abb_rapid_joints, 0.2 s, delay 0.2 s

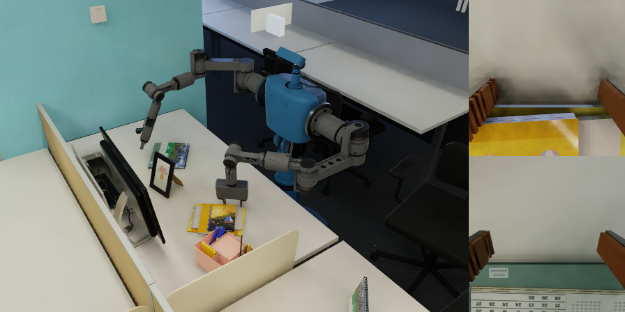R joints 1 55 -48 73 76 50, 575 -485 93, 31 -21 -93, -56 -83 0, 68. L joints 5 95 -47 -101 84 80, 405 96 15, -17 -19 -97, -76 65 0, 67. Camera 1211 1300 1269, -46 -68 -56, -83 56 0
T_ROB_R: MoveAbsJ [0.5,55.1,-48.3,73.3,76.0,49.6], vmax, fine, tool0;
T_ROB_R: g_MoveTo 67.6;
T_ROB_L: MoveAbsJ [5.2,94.7,-46.9,-100.6,84.2,80.2], vmax, fine, tool0;
T_ROB_L: g_MoveTo 67.3;

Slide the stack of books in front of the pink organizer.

T_ROB_R: g_MoveTo 68.0;
T_ROB_L: MoveAbsJ [5.0,96.5,-44.1,-96.2,86.6,86.3], vmax, fine, tool0;
T_ROB_L: g_MoveTo 68.0;
